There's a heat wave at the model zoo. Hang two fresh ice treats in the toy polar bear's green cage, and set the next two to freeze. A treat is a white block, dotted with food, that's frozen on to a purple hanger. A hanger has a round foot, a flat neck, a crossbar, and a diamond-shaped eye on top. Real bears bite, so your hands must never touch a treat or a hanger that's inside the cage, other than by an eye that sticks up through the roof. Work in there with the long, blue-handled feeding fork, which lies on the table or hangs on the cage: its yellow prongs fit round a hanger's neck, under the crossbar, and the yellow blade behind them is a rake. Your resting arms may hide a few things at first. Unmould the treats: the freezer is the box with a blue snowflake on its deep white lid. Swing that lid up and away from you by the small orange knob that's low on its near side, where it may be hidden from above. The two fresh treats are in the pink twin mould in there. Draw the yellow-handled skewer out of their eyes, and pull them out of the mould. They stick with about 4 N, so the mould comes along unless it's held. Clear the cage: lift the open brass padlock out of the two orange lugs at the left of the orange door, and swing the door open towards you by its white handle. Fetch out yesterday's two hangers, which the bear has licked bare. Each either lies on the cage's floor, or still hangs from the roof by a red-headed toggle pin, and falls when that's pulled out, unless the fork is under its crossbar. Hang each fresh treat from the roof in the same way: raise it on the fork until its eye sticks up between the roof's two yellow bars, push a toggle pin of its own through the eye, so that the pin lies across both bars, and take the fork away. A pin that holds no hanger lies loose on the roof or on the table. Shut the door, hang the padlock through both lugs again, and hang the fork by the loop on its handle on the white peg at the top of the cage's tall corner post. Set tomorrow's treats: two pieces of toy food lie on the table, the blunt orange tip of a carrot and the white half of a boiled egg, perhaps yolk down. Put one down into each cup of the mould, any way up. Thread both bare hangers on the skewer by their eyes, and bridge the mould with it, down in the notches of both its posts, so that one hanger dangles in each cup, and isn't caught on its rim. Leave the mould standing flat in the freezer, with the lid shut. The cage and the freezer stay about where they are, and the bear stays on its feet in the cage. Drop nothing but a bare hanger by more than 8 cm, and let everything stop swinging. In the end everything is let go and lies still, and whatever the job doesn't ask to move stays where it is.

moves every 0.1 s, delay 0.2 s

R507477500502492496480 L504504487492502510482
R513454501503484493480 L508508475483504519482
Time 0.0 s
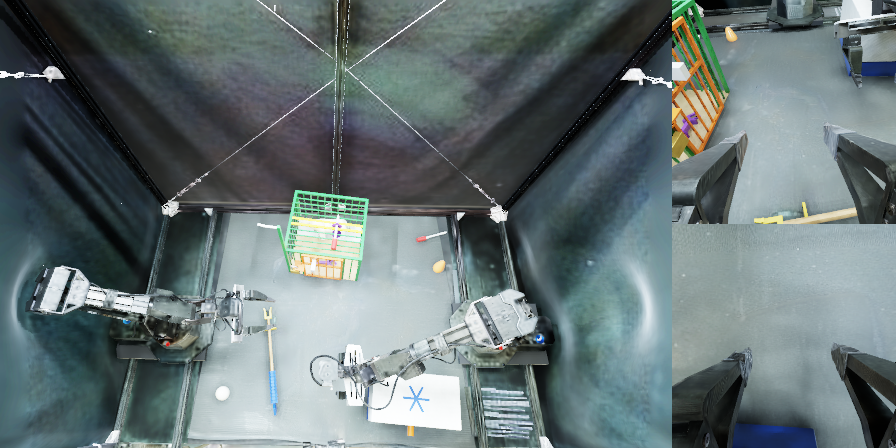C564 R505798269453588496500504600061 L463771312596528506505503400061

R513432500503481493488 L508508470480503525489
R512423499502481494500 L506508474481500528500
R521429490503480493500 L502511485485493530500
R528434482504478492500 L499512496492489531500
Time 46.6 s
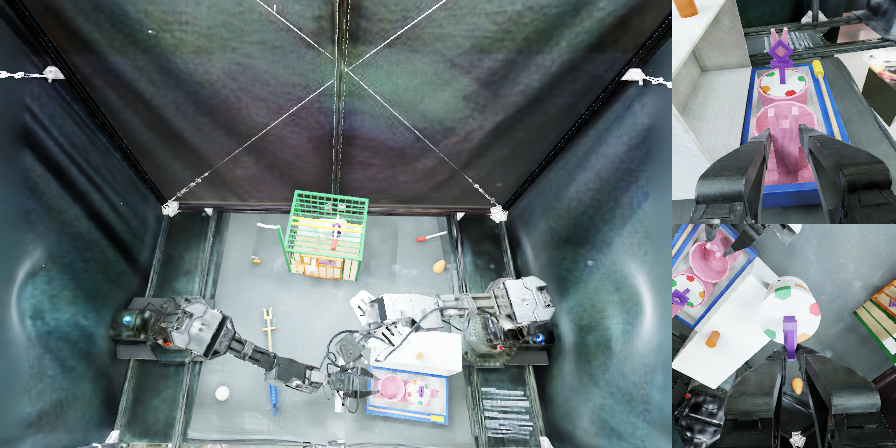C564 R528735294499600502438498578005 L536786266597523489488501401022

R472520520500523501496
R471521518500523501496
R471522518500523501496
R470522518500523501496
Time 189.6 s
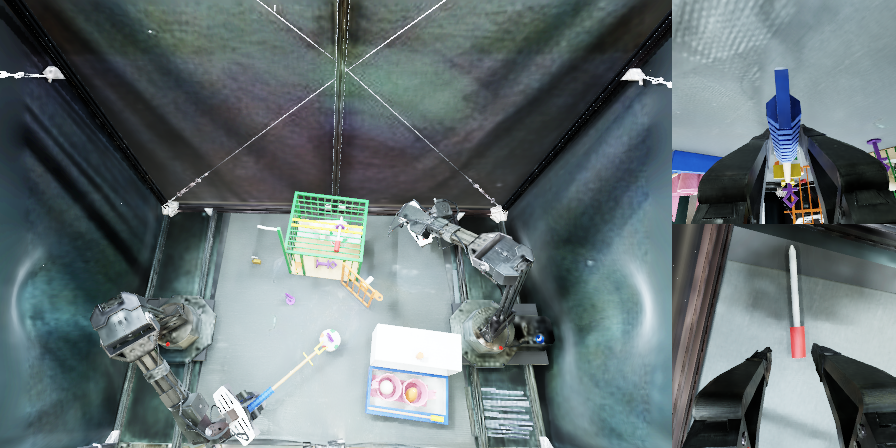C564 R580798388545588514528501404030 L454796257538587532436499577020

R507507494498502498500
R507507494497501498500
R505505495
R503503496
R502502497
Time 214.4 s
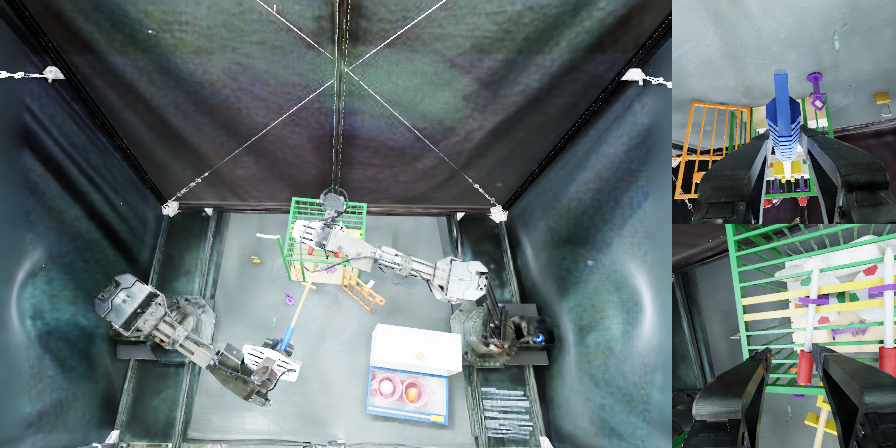C564 R486749361476585546593534486030 L471774293519584551406500534020

L497503498
L498502499
L499503500
L499502500
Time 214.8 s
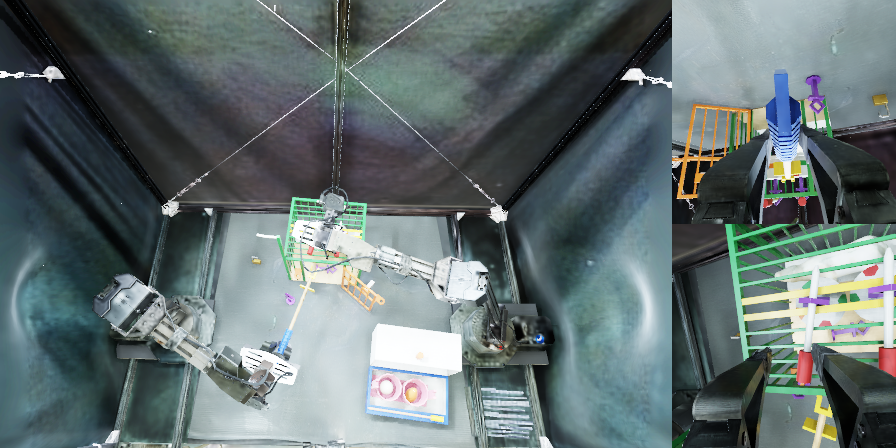C564 R486749361476585546593534486030 L470774292519584551406500535020

L499502500
L499502499
hold
hold
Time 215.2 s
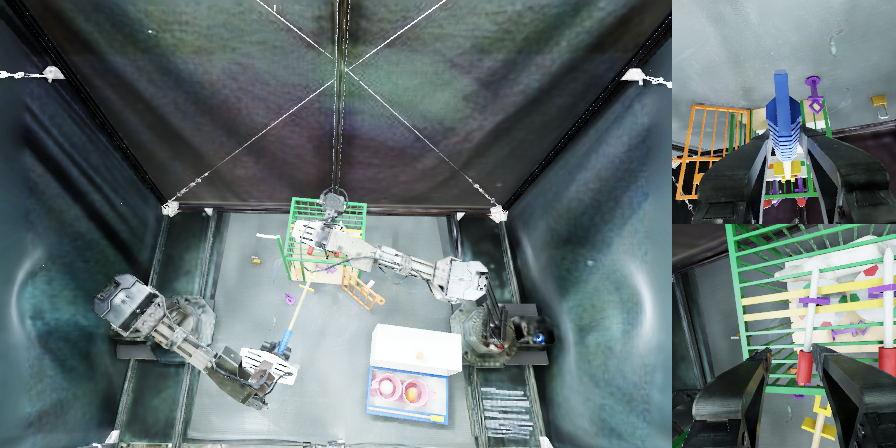C564 R486749361476585546593534486030 L470774291519584551406500534020

hold
hold
hold
hold
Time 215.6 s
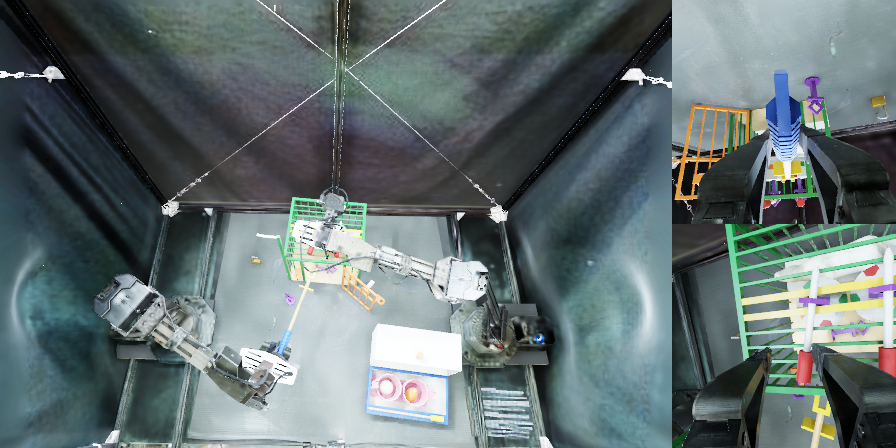C564 R486749361476585546593534486030 L470774291519584551406500534020

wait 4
R514502502500498500500 L507513498494502502490
R529503505499496500500 L514526496489504504490
R533500496501489497500 L518535497485505505490
R530498487503484494500 L520537498484506505490
R524499477504480492500 L513524499490504503490
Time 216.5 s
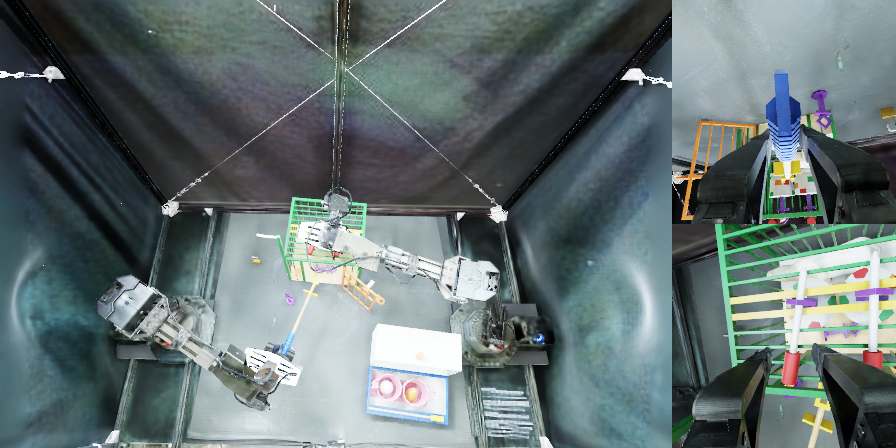C564 R491750362474586545594533490030 L473780290517588544407500538020

R520500470504479491500 L506510500495501501490
R519501469504479491500 L501502500
R519502469505479491500
R519503470505479491500
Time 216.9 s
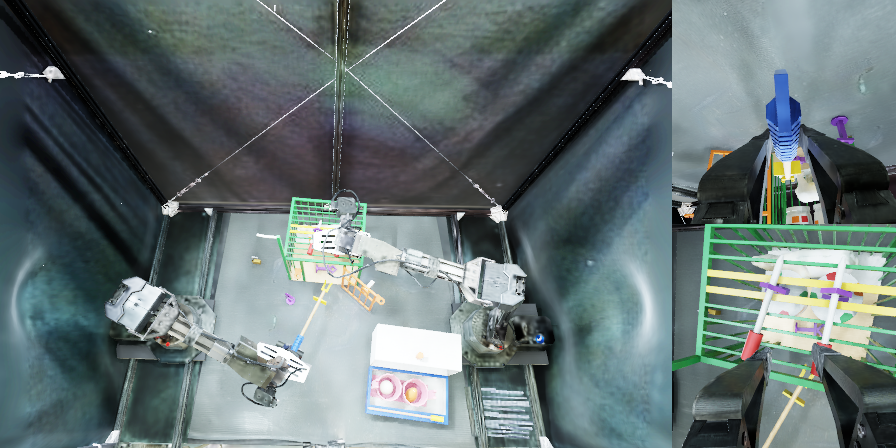C564 R499749356472586543596524513030 L476787290516593534409500542020

R520503470505479490500
R519502470505478490500 L501500501
R520503471505479490500 L501500502
R520505472505479491500
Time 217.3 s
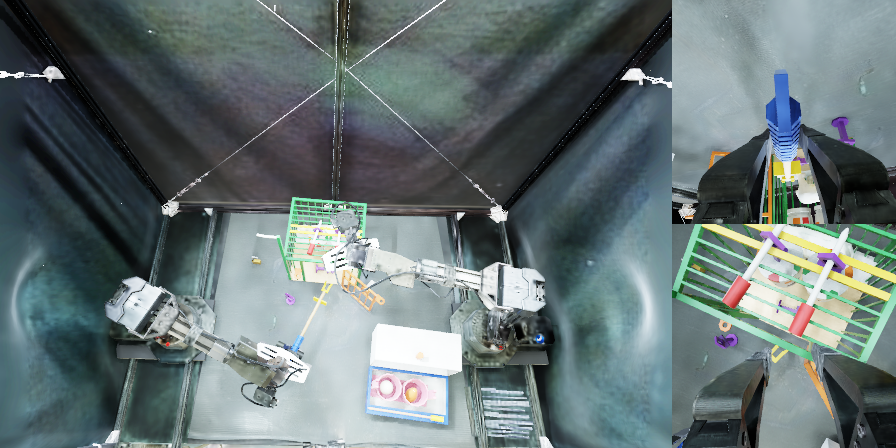C564 R506748346470586541591512540030 L476787289516593533409501542020

R521505472505479491500
R520505471505479491500
R519505471505479490500
R520506472505479490500
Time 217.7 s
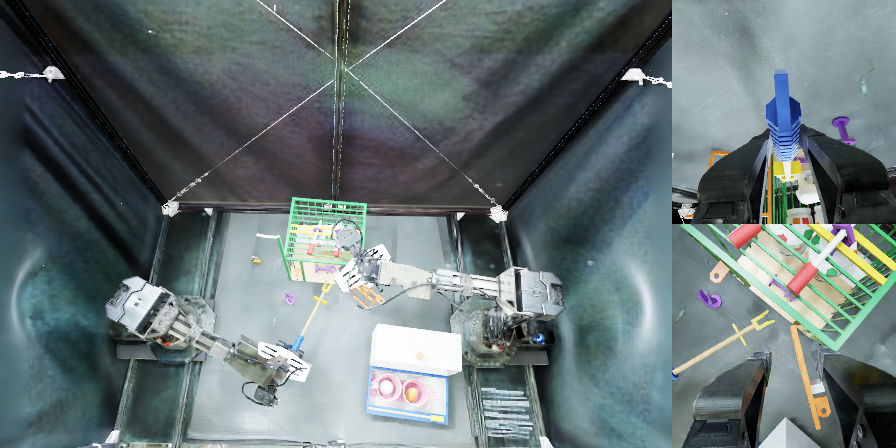C564 R512748336468586539578500562030 L477787290516593533409501542020

R520507472505479490500
R520506472505479491500
R520507471505478491500
R520506471506478491500
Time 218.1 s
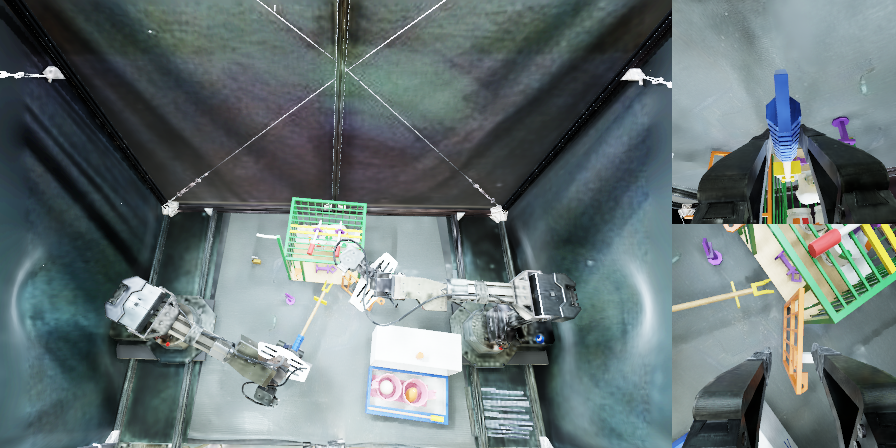C564 R519747327467587537558488580030 L477787290516593533409501542020

R520507472506479491500
R519508472506479491500
R520509472506479490500
R520508472506479490500
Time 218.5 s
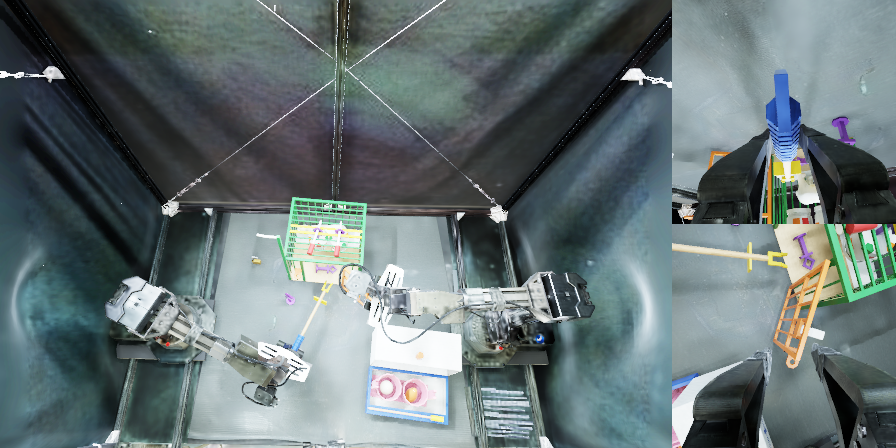C564 R525747317465587534533478592030 L477788290516593533409501542020

R520508472506479491500
R520509472506479491500
R519509472506479491500
R513509481504486493500
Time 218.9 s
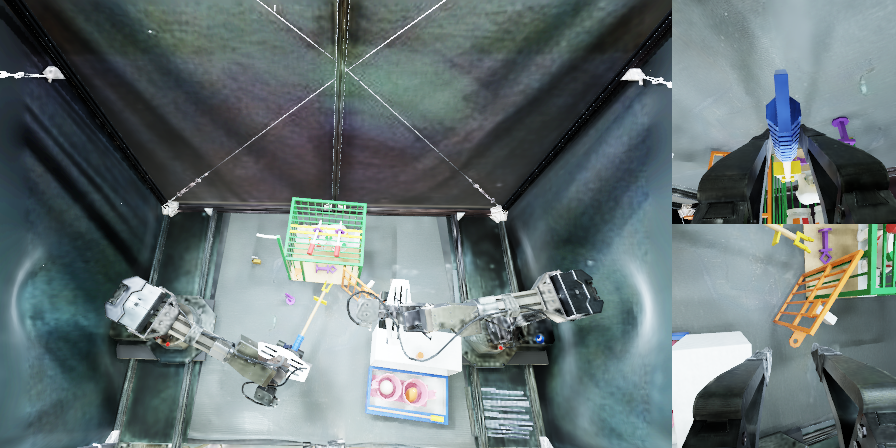C564 R532747308464588532506469595030 L477788290516593533409501542020

R512509483504488493500
R512509484504487493500
R513510483504487493500
R509509488503491495500
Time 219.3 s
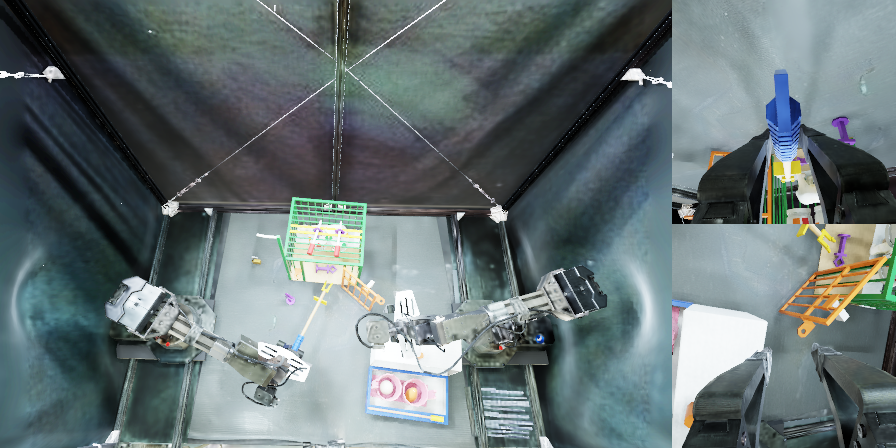C564 R537747301463588529486464592030 L477788290516593533409501542020

R508510490503493495500
R507510491503493495500
R507510490502493495500
R507509490502493495500
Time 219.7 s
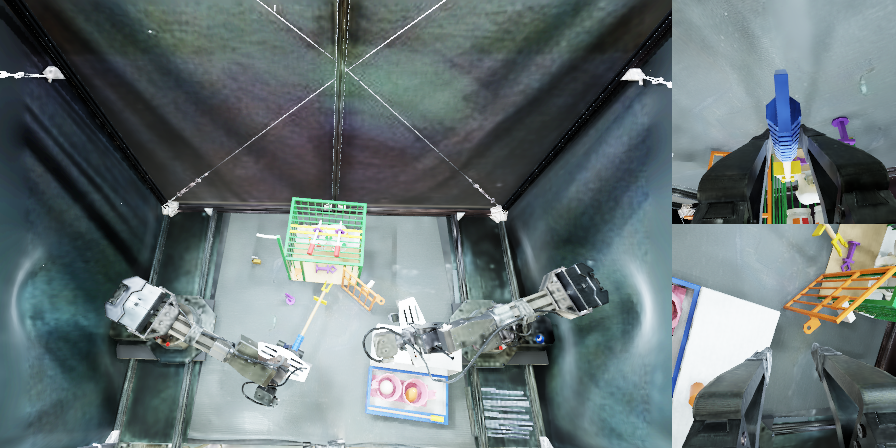C564 R539747297462588528475461589030 L477788290516593533409501542020

R507509490502494496500
R508510490502494495500
R507510491503494496500
R505510494502496496500
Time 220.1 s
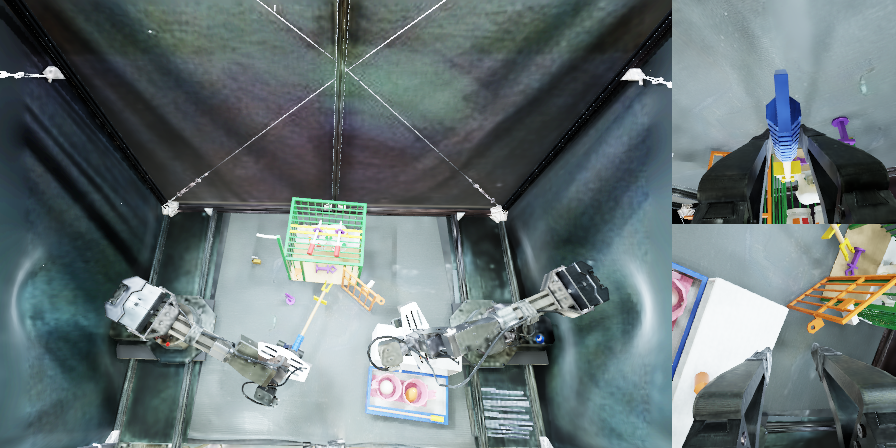C564 R541746295462588527468460586030 L477788290516593533409501542020

R503509497501498496500
R502509498501499497500
R502510498501499497500
R501509499501499497500
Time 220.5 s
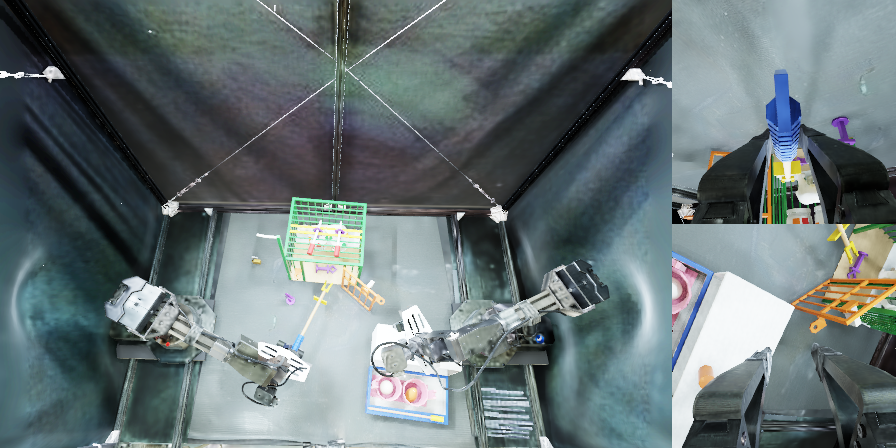C564 R542747293462588527464459584030 L477788290516593533409501542020

R501510498501500497500
R501509498
R500506498
R500503499
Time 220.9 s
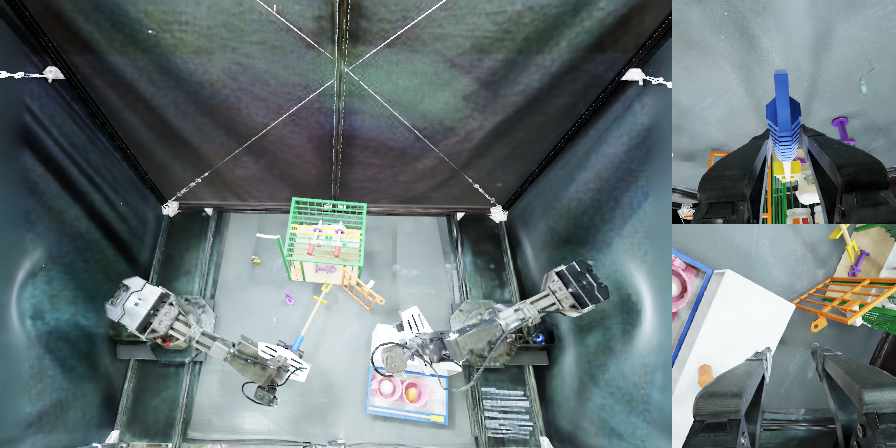C564 R543748293463589527463459583030 L477788290516593533409501542020

hold
hold
hold
hold
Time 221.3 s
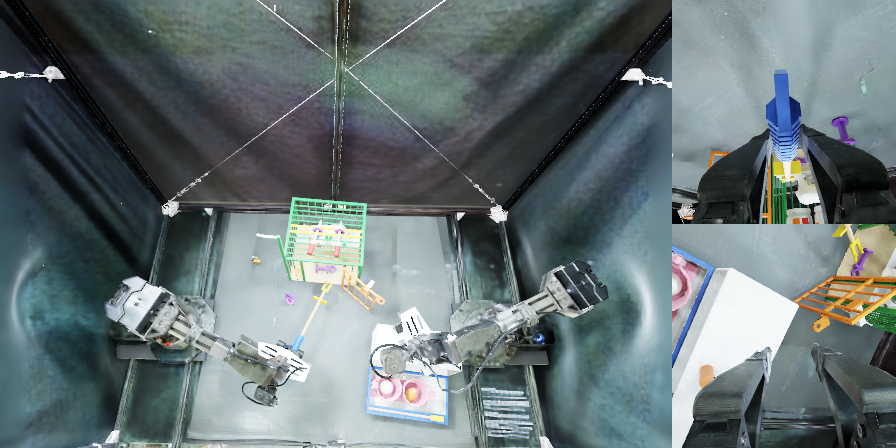C564 R543749293464589527462459583030 L477788290516593533409501542020

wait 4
R506500491502492498500
R513500481504484496500
R518500475506479495500
R519498475506478495500
R519498476507478495500
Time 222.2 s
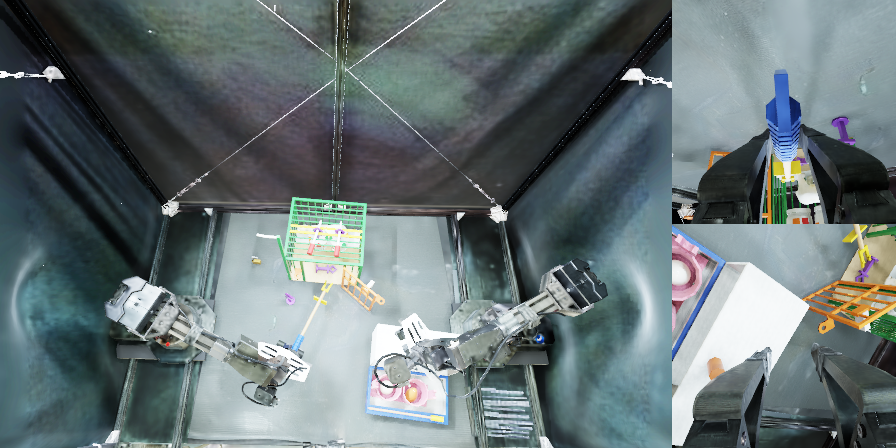C564 R545750289464590526452458577030 L477788290516593533409501542020

R519498477507479495500
R519498476507478495500
R519498476506478495500
R519498476506478495500
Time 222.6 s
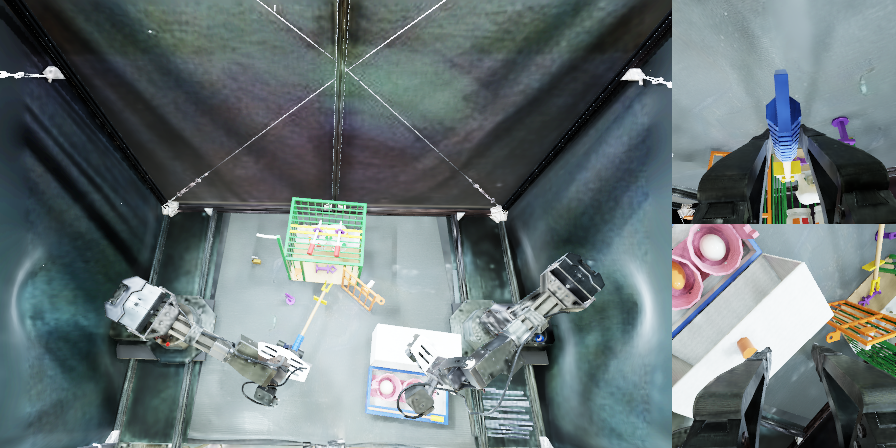C564 R552749279463590523430457557030 L477788290516593533409501542020

R518498476506479496500
R518498475507479496500
R518497475507478496500
R517497474507478496500
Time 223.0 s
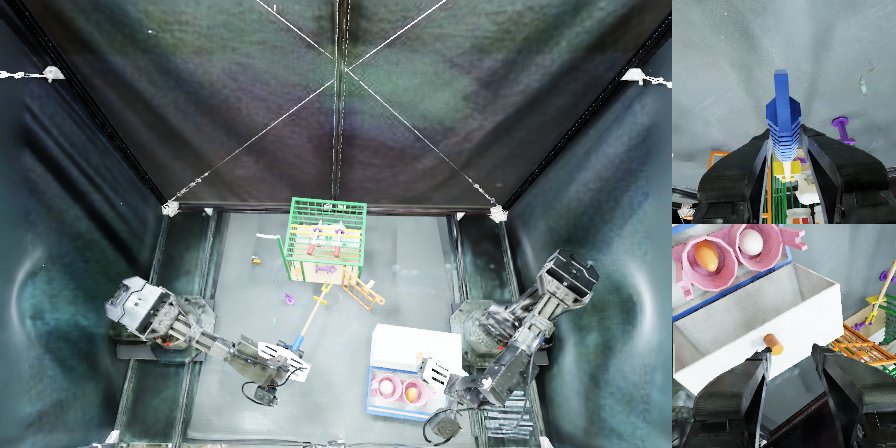C564 R559750270463590520415458532030 L477788290516593533409501542020

R516496473506478497500
R516496473506478497500
R516496474506478497500
R515499475506478497500
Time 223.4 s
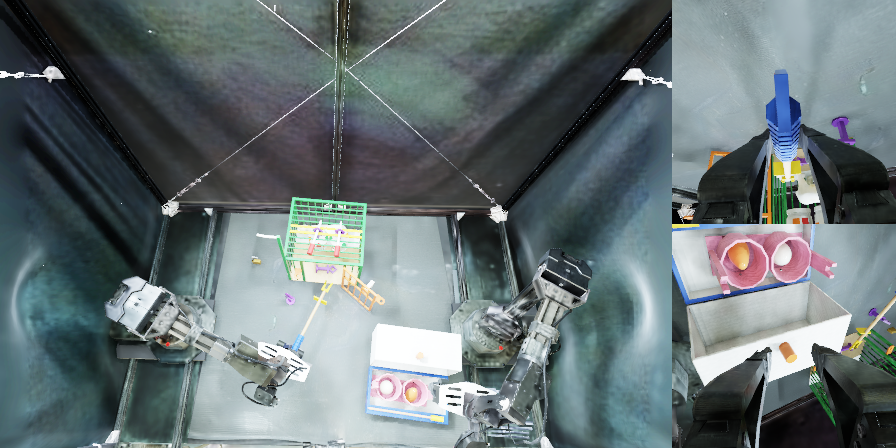C564 R566750262462591518408461504030 L477788290516593533409501542020

R514501477506478497500
R512505479506479497500
R511508481506479497500
R509513484506478497500
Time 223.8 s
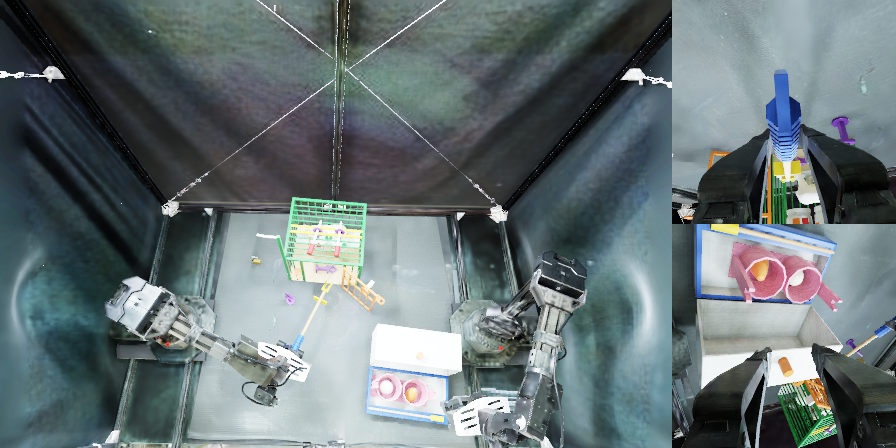C564 R571751254462591516409466475030 L477788290516593533409501542020

R508518487507478497500
R506524492508478497500
R505527494508478498500
R504529496508478498500
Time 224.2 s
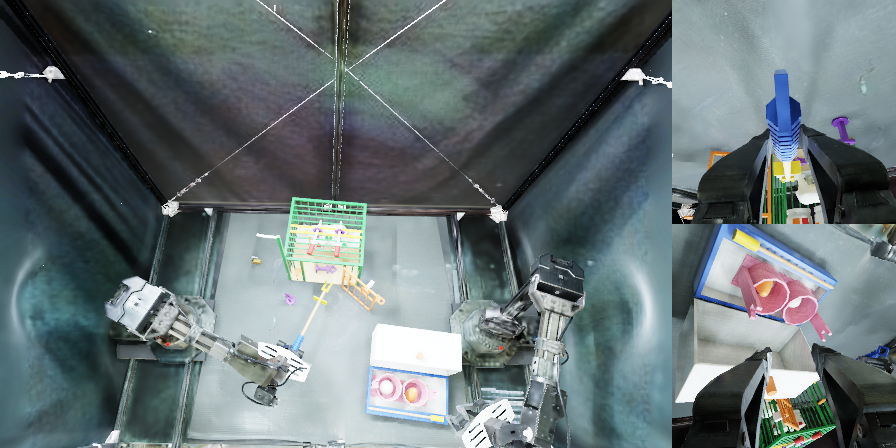C564 R574756248461591512419472449030 L477788290516593533409501542020

R503531497508478498500
R502531498508478498500
R502532499508478498500
R503532498508478498500
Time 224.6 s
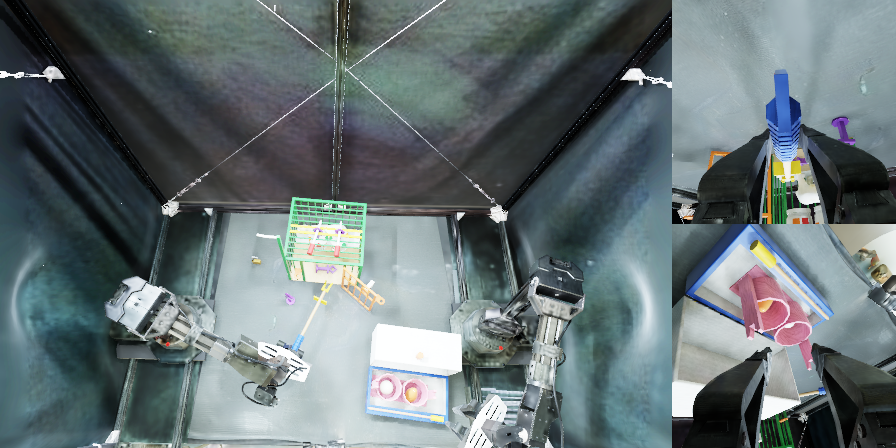C564 R575766246460591510435479426030 L477788290516593533409501542020

R503532499508478498500
R502529499508479498500
R502526499507482498500
R502521500506486498500
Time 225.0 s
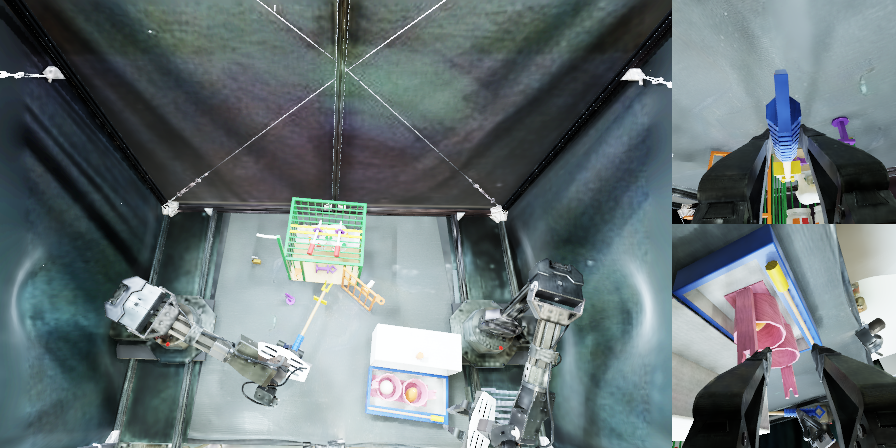C564 R576777245460591507458488410030 L477788290516593533409501542020

R501513501504491499500
R502511501503493499500
R502511501503492499500
R501511501503492499500
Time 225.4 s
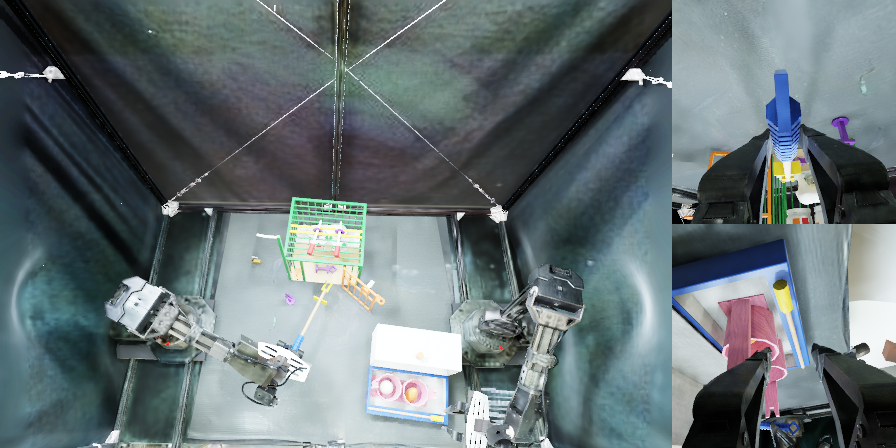C564 R576784245460592506472493404030 L477788290516593533409501542020

R501510502503493499500
R501510502503494499500
R501509502504494499500
R501509502504494499500
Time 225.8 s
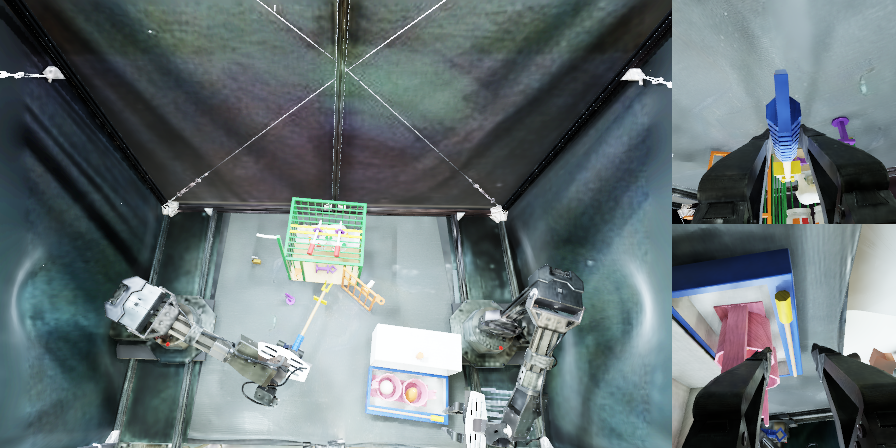C564 R577787244461592504480496402030 L477788290516593533409501542020

R500506502503496500500
R501503502
R501502502
R501502502
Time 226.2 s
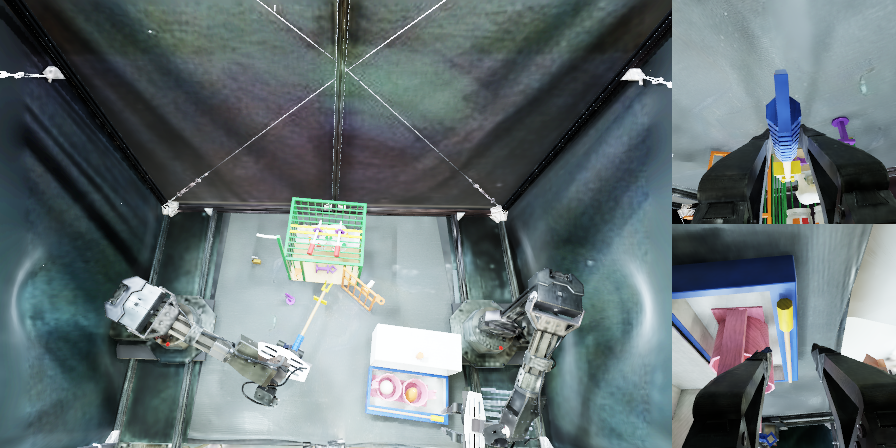C564 R577789244461592504485498401030 L477788290516593533409501542020

R500501503
R501501503
R500501502
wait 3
R500507501 L506501513500495500490
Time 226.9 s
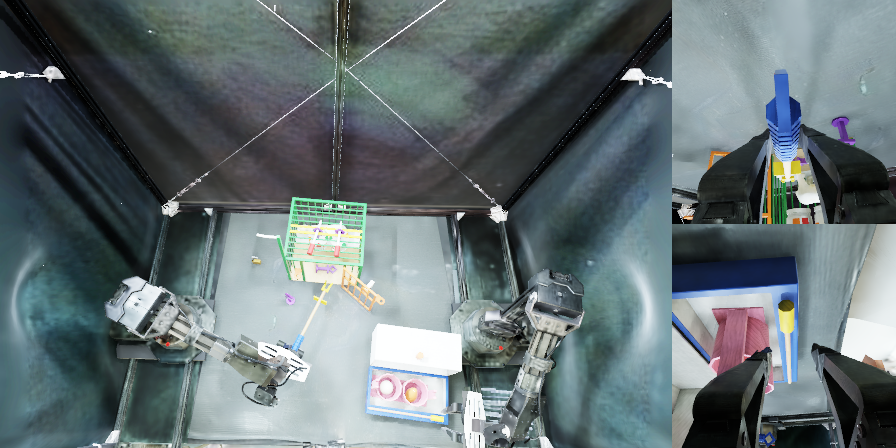C564 R577790244460592505486499401030 L477788290516593533409501542020

R499513502 L510504528500491501490
R498516501499501500500 L513504534499489500490
R498519500 L516503536499488500490
R498523501 L519503534499489499490
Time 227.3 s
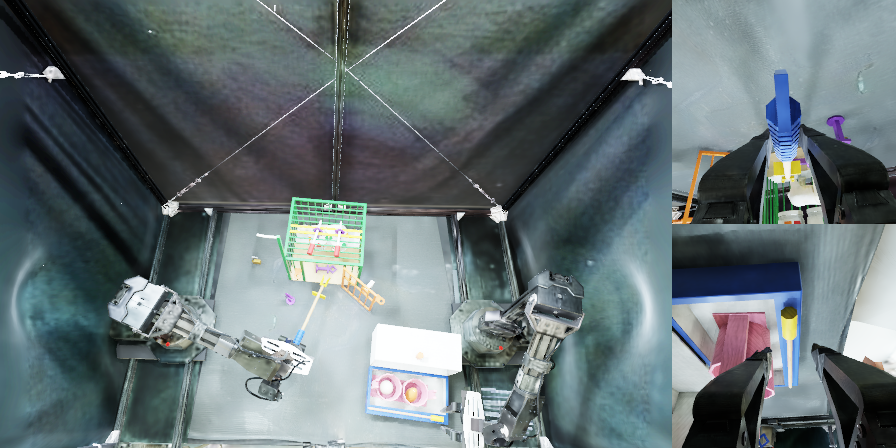C564 R577792245461592505486500401030 L478789296512593534407499536020

R498516502 L518504533499491499490
R498508501 L517503532499493499490
R498503501 L515501531499495499490
R499501501 L514500530500497499490
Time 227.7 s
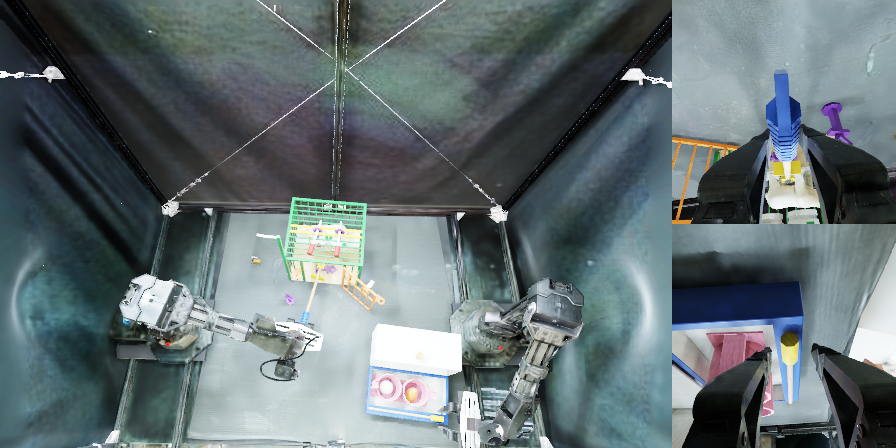C564 R577798245461592504486499401030 L482791309507594535403498523020

R498501501 L513500529
R499501502 L512500529500498498490
L512499523
L511498517
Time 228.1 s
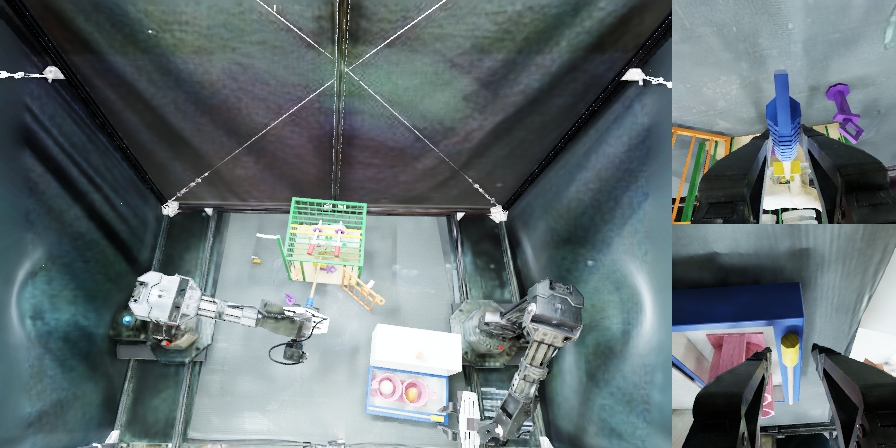C564 R577799245461592505486499401030 L485793320504594535402498519020

L510501507
L508504500500502498490
L507509498
L505515498
